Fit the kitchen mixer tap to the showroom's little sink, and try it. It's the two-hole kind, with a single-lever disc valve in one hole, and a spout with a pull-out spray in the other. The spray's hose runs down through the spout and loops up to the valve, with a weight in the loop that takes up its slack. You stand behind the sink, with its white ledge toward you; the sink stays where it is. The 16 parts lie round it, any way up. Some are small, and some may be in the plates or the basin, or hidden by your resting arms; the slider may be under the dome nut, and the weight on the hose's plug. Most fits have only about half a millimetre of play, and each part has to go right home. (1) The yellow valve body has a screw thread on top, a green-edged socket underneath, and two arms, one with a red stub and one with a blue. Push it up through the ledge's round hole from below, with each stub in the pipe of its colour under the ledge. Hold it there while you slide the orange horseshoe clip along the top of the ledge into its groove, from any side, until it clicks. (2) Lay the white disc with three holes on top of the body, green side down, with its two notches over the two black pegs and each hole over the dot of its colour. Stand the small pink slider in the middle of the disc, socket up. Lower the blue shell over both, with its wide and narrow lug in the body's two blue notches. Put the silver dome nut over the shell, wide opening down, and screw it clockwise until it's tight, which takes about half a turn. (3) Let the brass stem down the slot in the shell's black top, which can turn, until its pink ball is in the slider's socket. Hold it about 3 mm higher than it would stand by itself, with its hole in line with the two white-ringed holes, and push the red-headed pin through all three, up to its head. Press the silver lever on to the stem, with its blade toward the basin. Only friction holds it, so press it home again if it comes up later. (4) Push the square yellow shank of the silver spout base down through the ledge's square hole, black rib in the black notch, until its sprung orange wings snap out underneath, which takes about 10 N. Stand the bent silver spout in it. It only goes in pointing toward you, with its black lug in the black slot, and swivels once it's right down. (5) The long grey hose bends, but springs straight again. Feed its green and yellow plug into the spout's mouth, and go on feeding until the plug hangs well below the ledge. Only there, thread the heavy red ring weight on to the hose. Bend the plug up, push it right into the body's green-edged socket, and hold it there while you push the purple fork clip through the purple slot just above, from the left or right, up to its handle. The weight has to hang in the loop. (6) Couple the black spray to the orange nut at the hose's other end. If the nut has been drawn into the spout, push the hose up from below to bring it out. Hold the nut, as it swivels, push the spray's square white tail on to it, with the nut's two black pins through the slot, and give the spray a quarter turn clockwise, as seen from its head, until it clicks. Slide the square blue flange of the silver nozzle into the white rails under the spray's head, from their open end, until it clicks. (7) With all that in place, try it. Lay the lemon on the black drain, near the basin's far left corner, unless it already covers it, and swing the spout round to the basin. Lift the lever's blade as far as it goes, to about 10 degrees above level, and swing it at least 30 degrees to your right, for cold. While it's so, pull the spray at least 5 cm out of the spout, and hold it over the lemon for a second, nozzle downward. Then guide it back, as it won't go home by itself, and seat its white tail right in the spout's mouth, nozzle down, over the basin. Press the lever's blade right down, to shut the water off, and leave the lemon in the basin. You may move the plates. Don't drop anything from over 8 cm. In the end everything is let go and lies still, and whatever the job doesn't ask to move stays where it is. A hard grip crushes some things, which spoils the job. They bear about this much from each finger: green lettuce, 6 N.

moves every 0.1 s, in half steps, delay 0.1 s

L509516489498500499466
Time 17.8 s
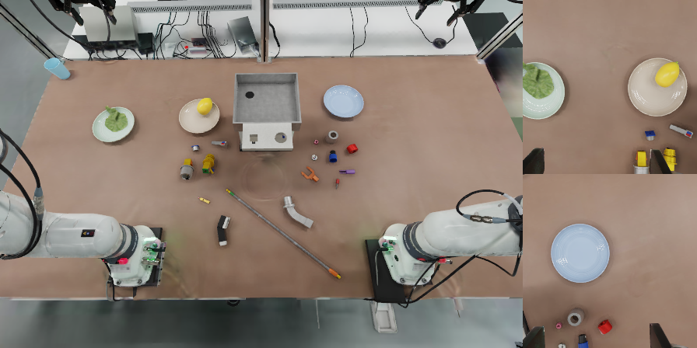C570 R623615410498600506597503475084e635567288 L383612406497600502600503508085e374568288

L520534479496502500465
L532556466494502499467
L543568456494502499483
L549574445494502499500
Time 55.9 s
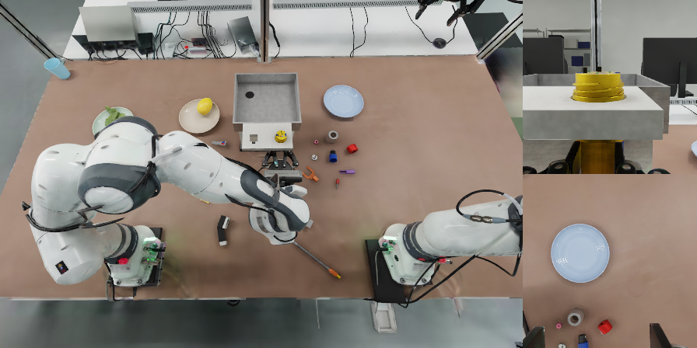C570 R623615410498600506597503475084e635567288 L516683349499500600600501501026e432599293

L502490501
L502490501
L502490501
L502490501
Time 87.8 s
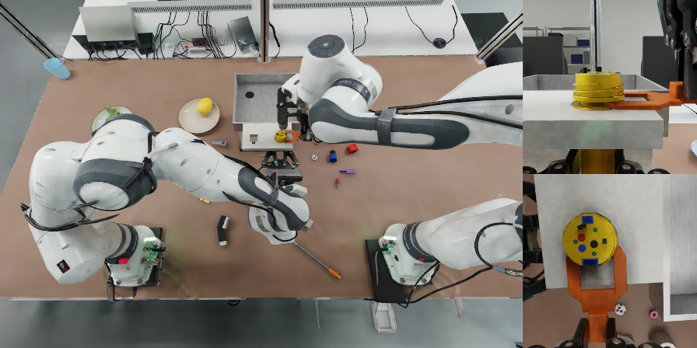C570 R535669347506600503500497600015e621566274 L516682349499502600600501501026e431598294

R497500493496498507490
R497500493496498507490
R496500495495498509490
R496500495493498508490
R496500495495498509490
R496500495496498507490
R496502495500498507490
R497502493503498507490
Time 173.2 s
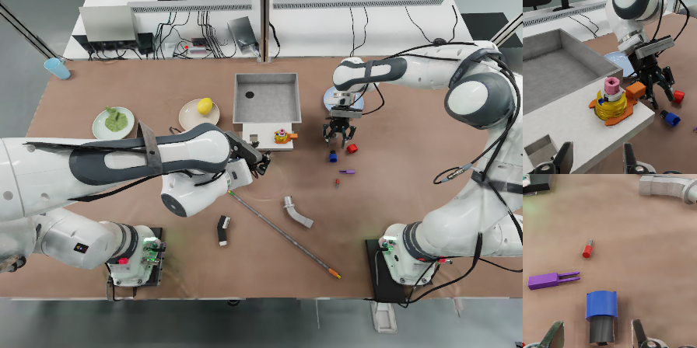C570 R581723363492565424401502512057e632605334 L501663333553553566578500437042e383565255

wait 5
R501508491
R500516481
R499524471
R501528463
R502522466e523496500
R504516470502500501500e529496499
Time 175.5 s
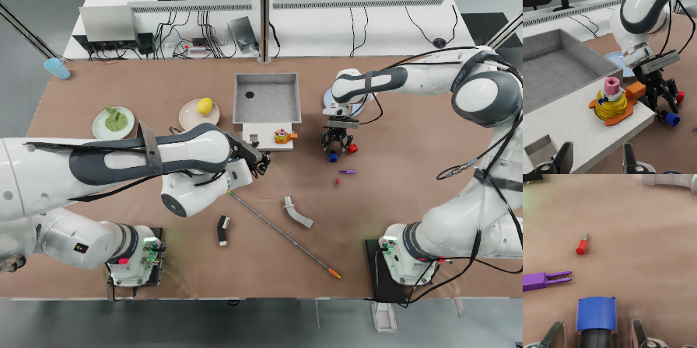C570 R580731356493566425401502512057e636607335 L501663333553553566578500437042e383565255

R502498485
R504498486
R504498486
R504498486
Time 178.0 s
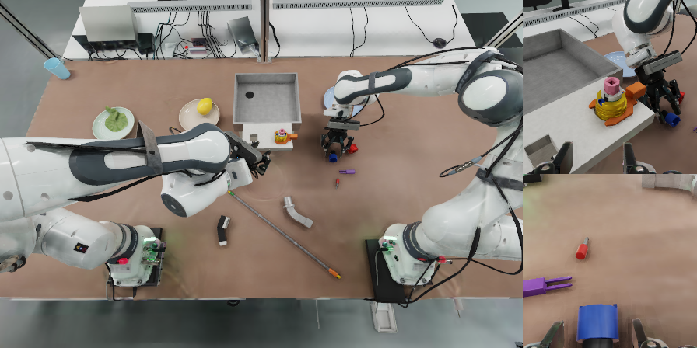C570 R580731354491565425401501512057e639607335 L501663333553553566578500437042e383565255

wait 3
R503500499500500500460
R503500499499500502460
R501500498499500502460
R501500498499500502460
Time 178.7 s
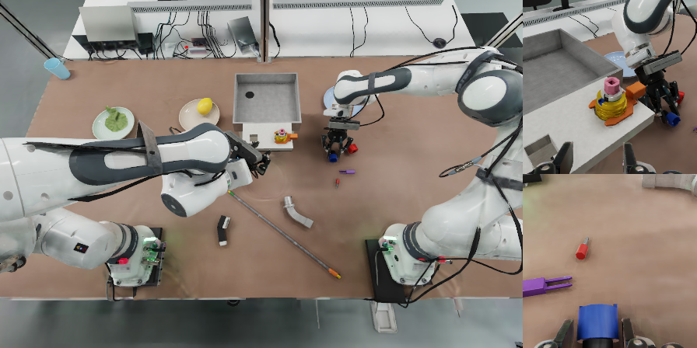C570 R580731354492565425401502512038e639607335 L501663333553553566578500437042e383565255

R501500498499500502466
R501500498499500502466
R501500498499500502466
hold
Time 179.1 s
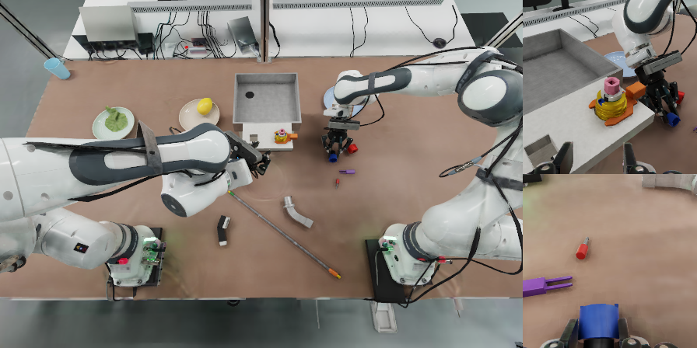C570 R580731354492565425401502512034e639606335 L501663333553553566578500437042e383565255

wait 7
R501478498
R501456498
R496416495499508490490
R491380492499516483490
R479374488499526471490
R477384484499532462490
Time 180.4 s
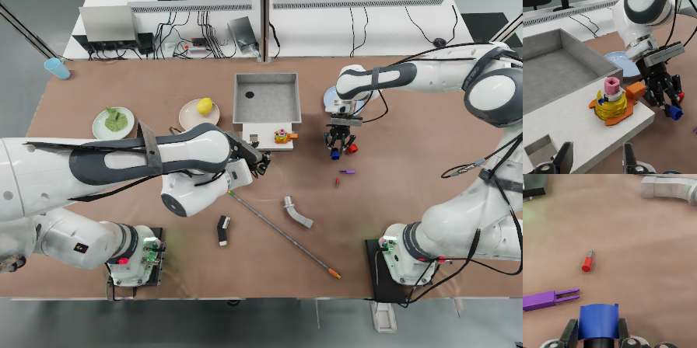C570 R580722355492565424401506515034e639601332 L501663333553553566578500437042e383565255

R472402481500536458490
R468418479498538457490
R463428480498538457490
R459430483496538456490
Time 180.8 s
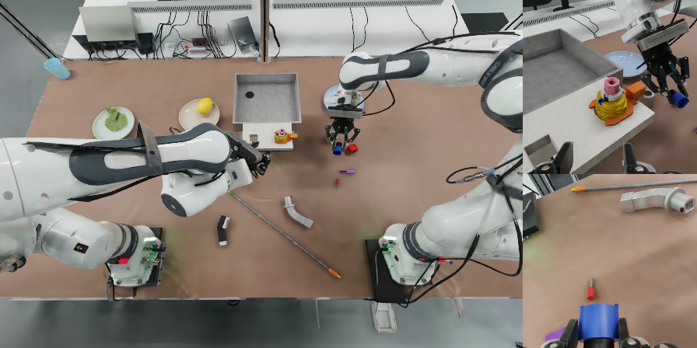C570 R578708353494567426409526531034e636592325 L501663333553553566578500437042e383565255

R458432484496538456490
R459432487498538457490
R457432490498538457490
R456430492497538458490
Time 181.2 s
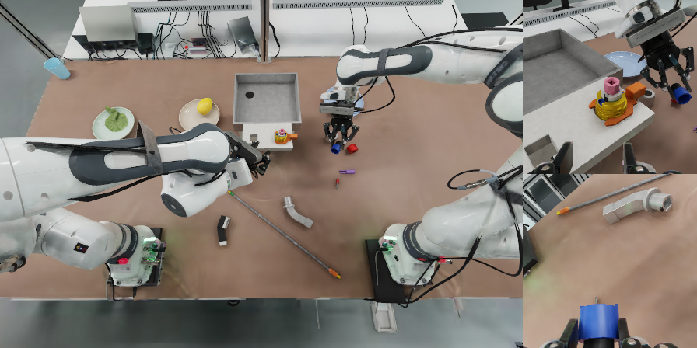C570 R574700351496568426424545546034e633587320 L501663333553553566578500437042e383565255

R455430494497540458490
R454430496497540458490
R452430499498538457490
R449430500497538458490
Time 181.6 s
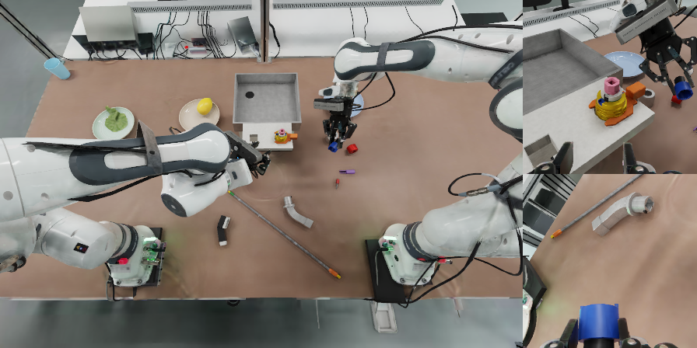C570 R570692349497568427445560558034e630583316 L501663333553553566578500437042e383565255

R446430500497538458490
R444432499497538458490
R446432500495538457490
R444434499495540457490
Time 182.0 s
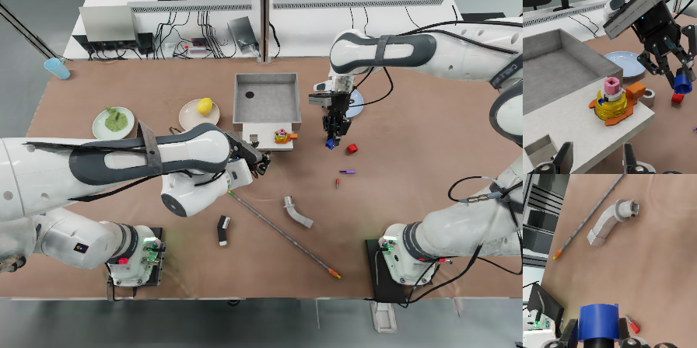C570 R565685348499568427467569565034e627582314 L501663333553553566578500437042e383565255

R443434501497540458490
R442436503497538458490
R442436500497538458490
R439436501496538460490
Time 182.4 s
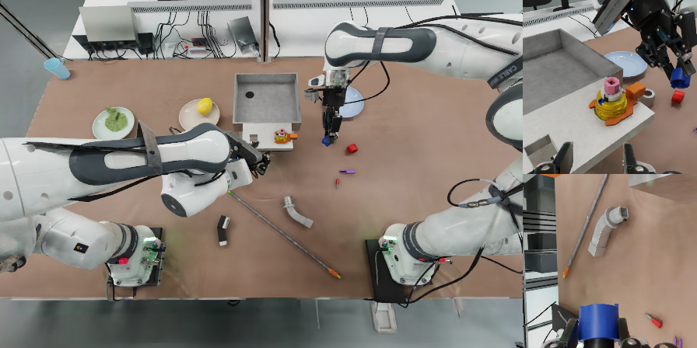C570 R559677347501568427499573568034e624581312 L501663333553553566578500437042e383565255

R439436501496538460490
R439438501494538459490
R438440502495538457490
R436442501494538459490
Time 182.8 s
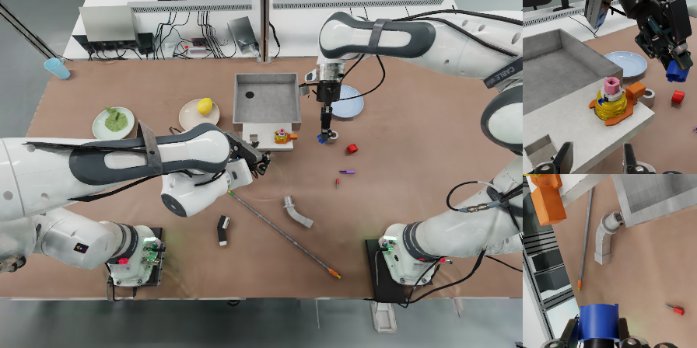C570 R553670346502568426527570566034e621581311 L501663333553553566578500437042e383565255

R432446504494538459490
R432448504494538459490
R431452505492538458490
R429454506491538460490
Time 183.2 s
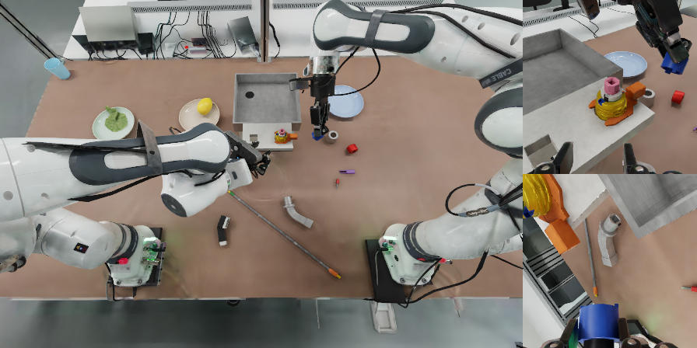C570 R546663345504568426554561559034e618582311 L501663333553553566578500437042e383565255

R426456507491538460490
R425458509491538460490
R425458509491538460490
R425458509491538460490
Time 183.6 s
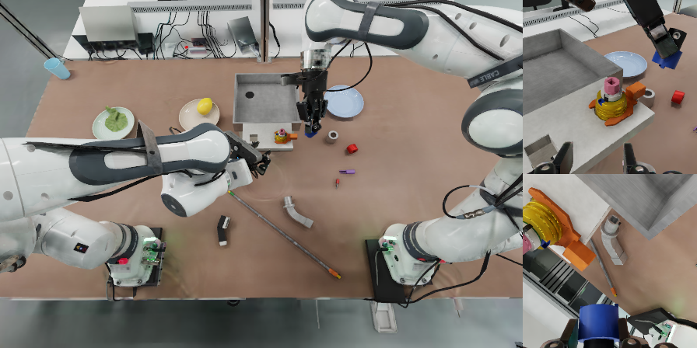C570 R539658345504566425575547546034e614585313 L501663333553553566578500437042e383565255

R425458509492538458490
R426460507492538458490
R423462508492538458490
R426464507493536461490
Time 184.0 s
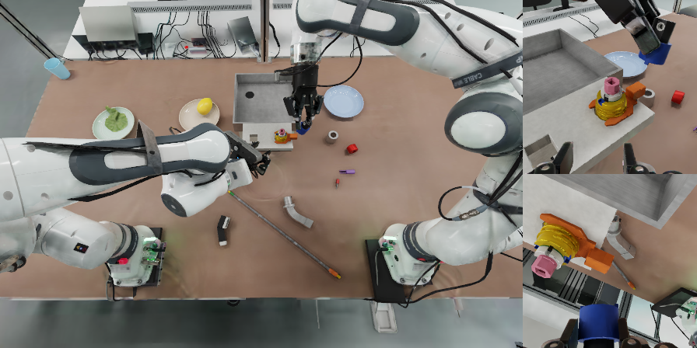C570 R531653345504565424591529530034e609589315 L501663333553553566578500437042e383565255

R439472508491526472490
R445478509493522477490
R450484510492520479490
R454486507492518481490
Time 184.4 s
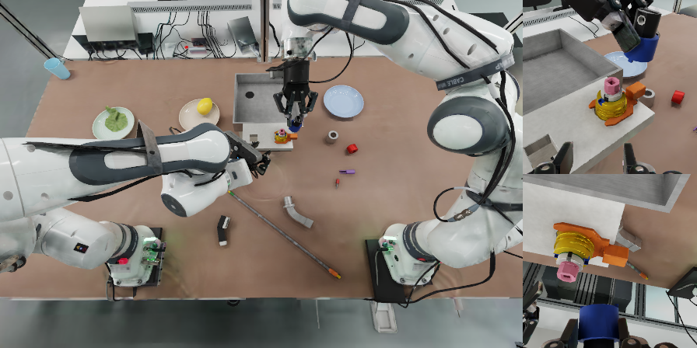C570 R525649345504564423597515517034e604594317 L501663333553553566578500437042e383565255

R455488505493516484490
R457490505495514485490
R460490504494514487490
R463496503495512490490
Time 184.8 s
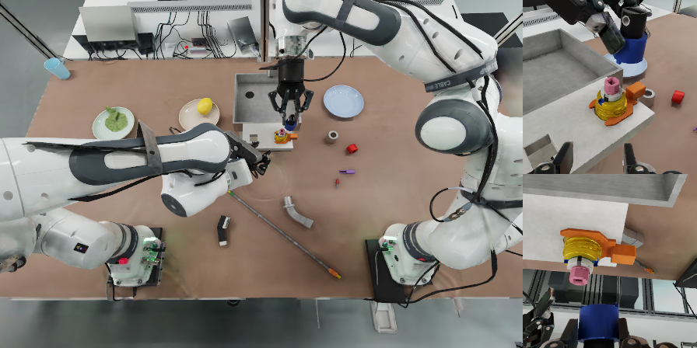C570 R521649345504563422599507510034e601598319 L501663333553553566578500437042e383565255

R466500503495512490490
R470502503493510491490
R474500501494508494490
R478496501493506496490
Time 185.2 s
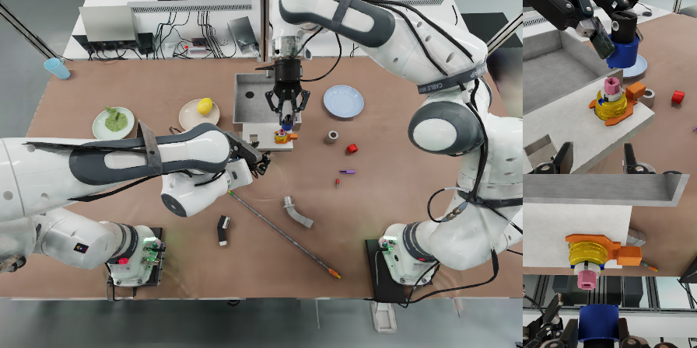C570 R519650346503563422600503507034e599600320 L501663333553553566578500437042e383565255

R481494500495504497490
R482492499494504499490
R482492499494504499490
R482492499494504499490
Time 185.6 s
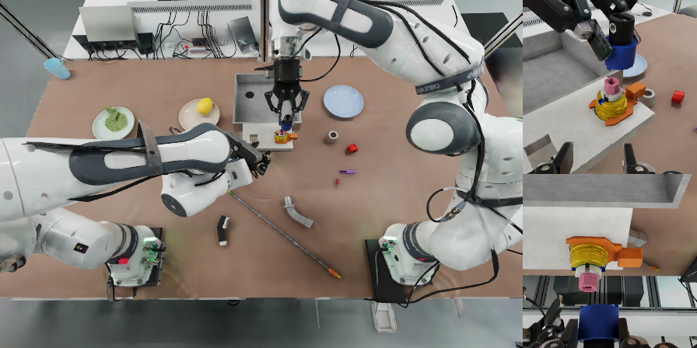C570 R518650346503563422600502506034e599601320 L501663333553553566578500437042e383565255

R482494499495504497490
R482494499495504497490
R482494499494504499490
R482494499494504499490
R482494499494504499490
R482494499494504499490
R482494499494504499490
R482494499494504499490
R483494501
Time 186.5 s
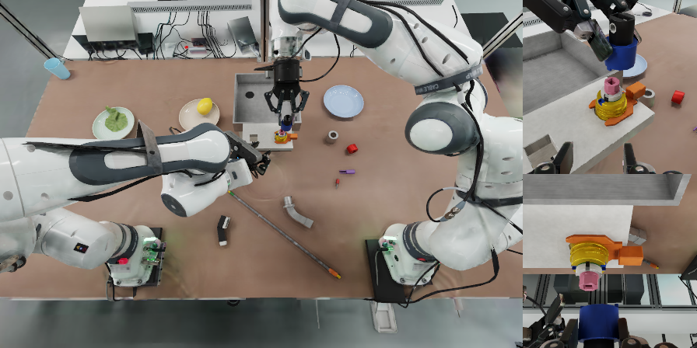C570 R518650346503561421600501505034e599602321 L501663333553553566578500437042e383565255

R486494503
R491492507
R494488506
R497486505
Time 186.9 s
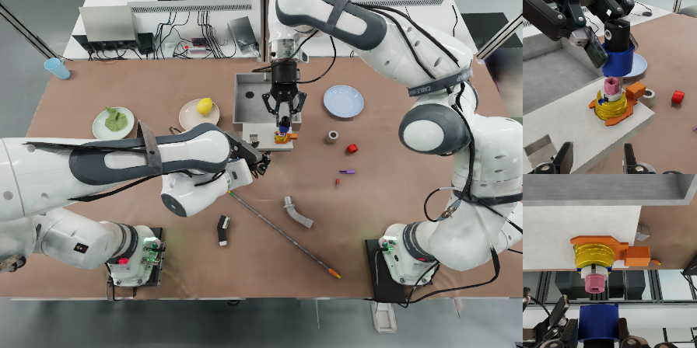C570 R516651345503559420600501505034e597604322 L501663333553553566578500437042e383565255

R497486505
R498488503
R498488503
R498490503
R495496504
R493502503503502499490
R493502503
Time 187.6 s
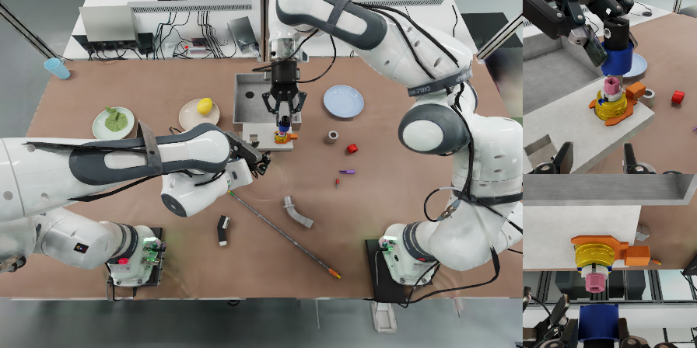C570 R516650345503560420600501505034e597604322 L501663333553553566578500437042e383565255

R492504505
R492506505503504499490
R491504507504504500490
R491504507504504500490
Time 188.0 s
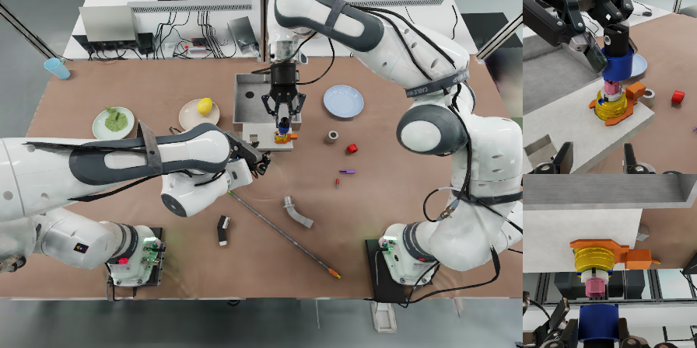C570 R516652345504559419600499504034e597605322 L501663333553553566578500437042e383565255

R491504507504504500490
R491504507504504500490
R491502507506504501490
R491500507506504501490
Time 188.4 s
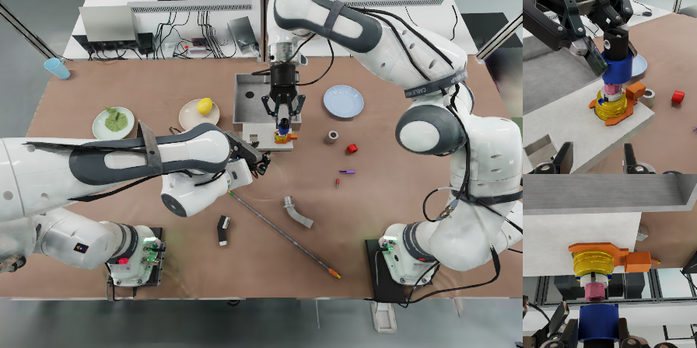C570 R516653345504559419600498504034e596606322 L501663333553553566578500437042e383565255

R491498507506504501490
R492496505506504501490
R494496506505502503490
R494496506505502503490
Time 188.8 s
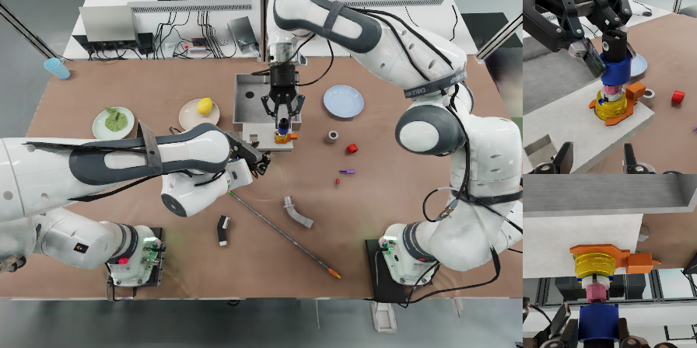C570 R516653345504559419600498504034e596606322 L501663333553553566578500437042e383565255

R494496506
R494496506505502503490
R494496506505502503490
R494496506505502503490
R495496504
R499494502
R502494501
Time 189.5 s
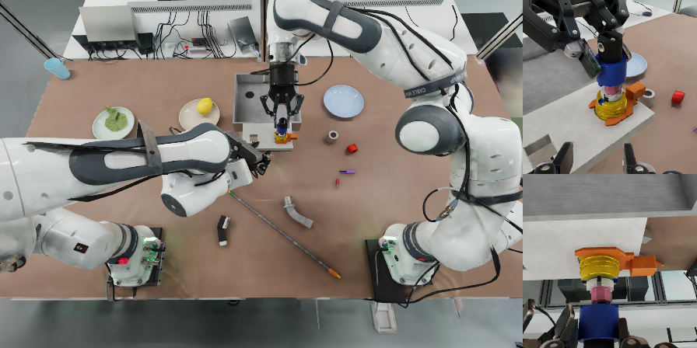C570 R515654346503560420600499502034e596606322 L501663333553553566578500437042e383565255

R503496499
R503498499
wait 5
R504500498
R504500498
R504500498
R504502498
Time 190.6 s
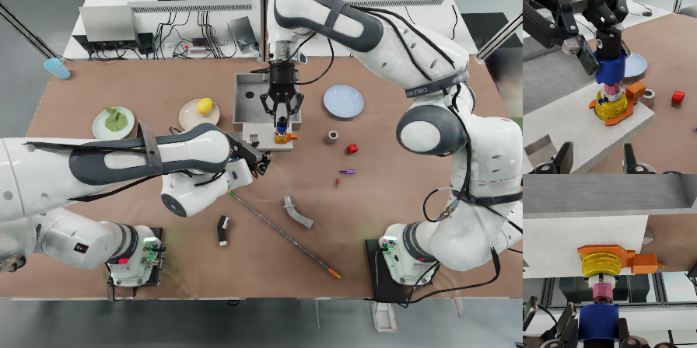C570 R515653346502561420600500502034e596605322 L501663333553553566578500437042e383565255

R504502498
R504504498
R504504498
R504506498
R505508496503500502490
R505508496e512476491
R508506495
R512504496
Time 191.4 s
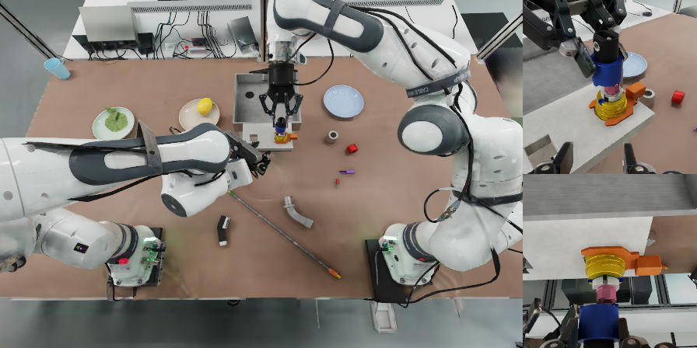C570 R514653346501561421600500501034e597604321 L501663333553553566578500437042e383565255

R513504498
R513504501
R513504501
R512504503
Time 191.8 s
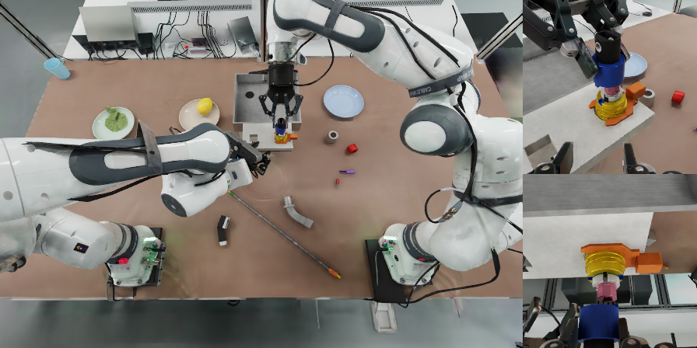C570 R514653345501562421600500501034e597603321 L501663333553553566578500437042e383565255

R512504503
R512504503
R512504503
R512504503
R512504503
R509504501
R504502500
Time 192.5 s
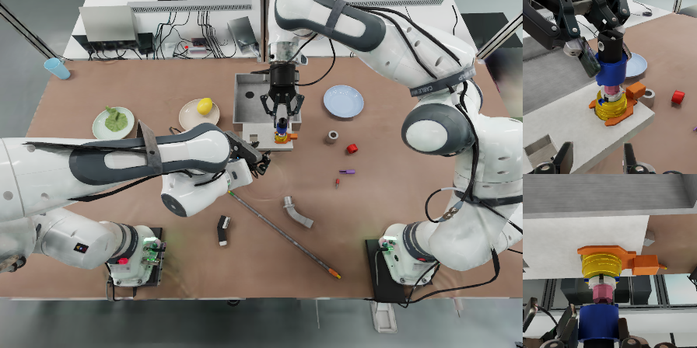C570 R515653346501561421600500502034e598603321 L501663333553553566578500437042e383565255

hold
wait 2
R501506498
R501508498
R501506498
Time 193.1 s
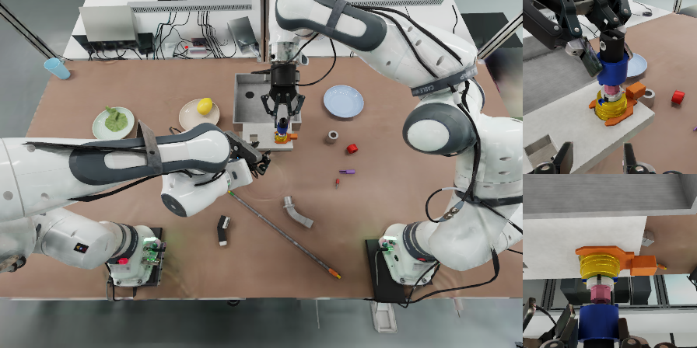C570 R515653346501561421600501502034e598602321 L501663333553553566578500437042e383565255

R502504501
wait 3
R502504501
R502506504
R502506501
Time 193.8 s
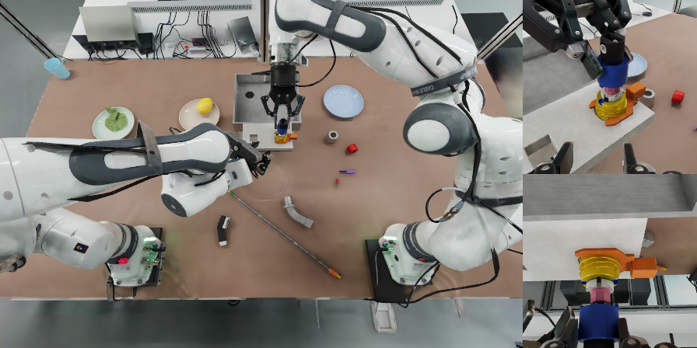C570 R515654346501561421600501502034e598602321 L501663333553553566578500437042e383565255

R502504501
R500504500
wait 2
R502504501
R502508501
R500506500
R500504500
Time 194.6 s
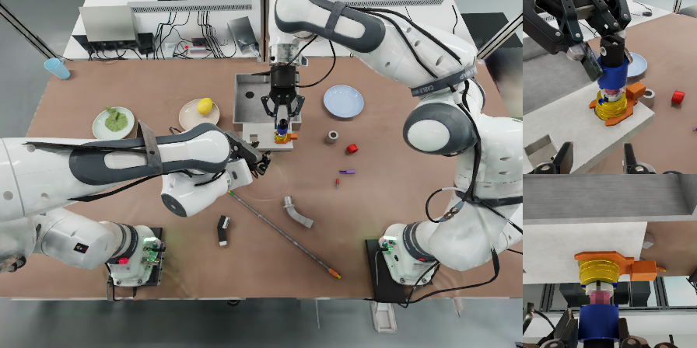C570 R515655346501562421600501502034e598602321 L501663333553553566578500437042e383565255

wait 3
R500504500
R500506500
R500506500
R500504500
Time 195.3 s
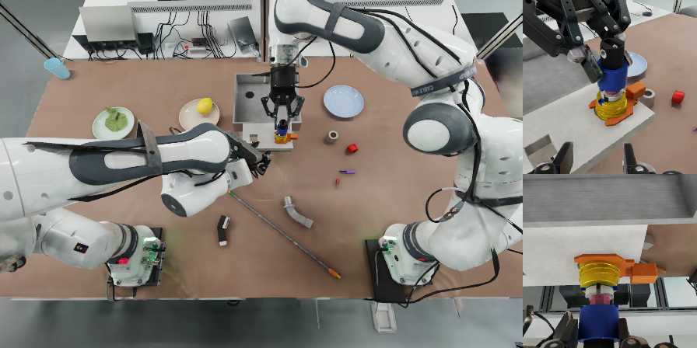C570 R515656346501562421600500502034e598602321 L501663333553553566578500437042e383565255

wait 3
R500504500
R500506500
R500506500
hold
